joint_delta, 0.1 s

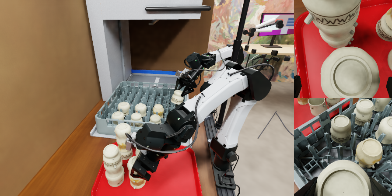R joints 39 41 35 -31 -4 -5, 194 -69 192, 55 57 -62, 72 -69 0, 53. L joints 34 82 52 -31 24 36, 320 376 126, 60 -10 -80, -15 -99 1, 94. Camera 207 764 624, 17 -85 -49, -98 -19 -2

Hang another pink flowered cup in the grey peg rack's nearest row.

R500500500500500500459 L477535500522488503499
